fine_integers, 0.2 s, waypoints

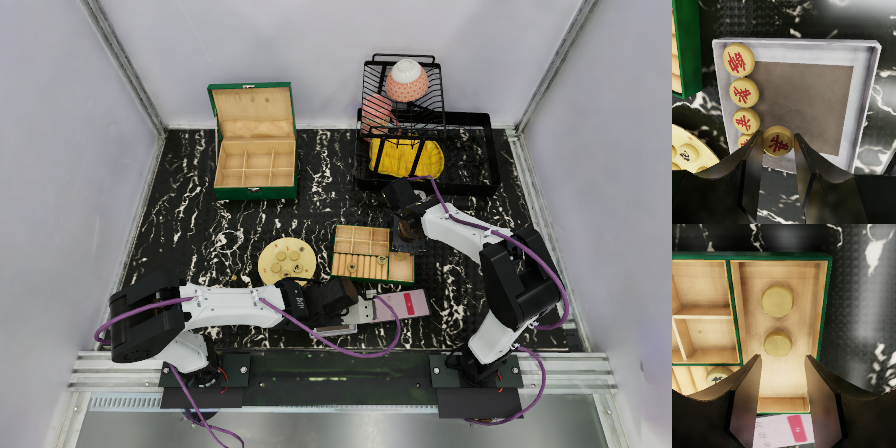R 290 -166 42, 33 -3 -94, -7 -100 0, 37. L 139 35 32, 33 -34 -88, -94 -9 -32, 25. Camera -163 -6 950, 51 1 -86, 0 -100 -1
28977,-16557,4157,30816,-1145,5196,3656,13875,3505,3167,21798,-21070,7673,2464

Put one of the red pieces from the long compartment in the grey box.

29415,-16170,2421,30856,-1131,5227,3660,14486,2681,2534,21589,-20735,8142,1394
